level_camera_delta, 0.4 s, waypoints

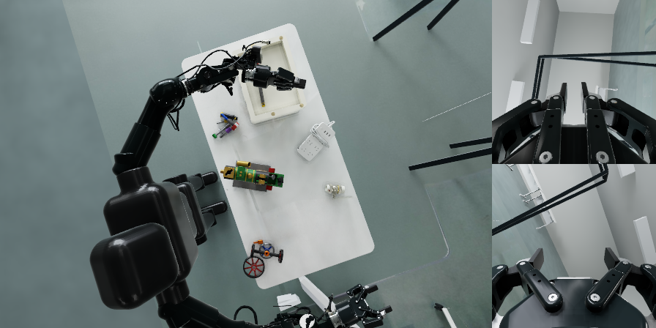R 463 974 -406, 88 -12 45, 7 -92 -38, 88. L 190 958 309, 96 -14 -23, 12 99 -9, 21. Camera 1414, 0 100 4, 100 0 0

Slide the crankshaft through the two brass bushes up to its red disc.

L448547489540520524499
